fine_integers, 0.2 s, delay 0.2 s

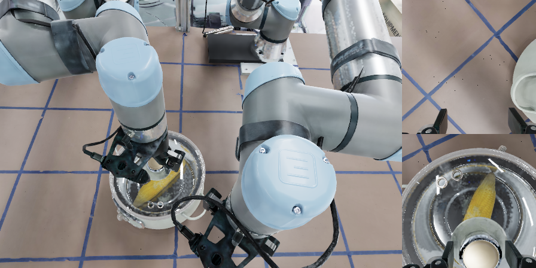R 600 -52 189, 0 0 -100, -39 -92 0, 58. L 748 110 207, 0 0 -100, -65 -76 0, 71. Camera 815 17 707, -50 7 -87, 2 100 6
60034,-5203,18913,-30774,6187,70,5759,74755,11027,20714,-29435,10940,80,7076

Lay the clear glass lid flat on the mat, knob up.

60023,-5205,18809,-30788,6190,102,1797,74746,11028,20697,-29435,10942,85,7018
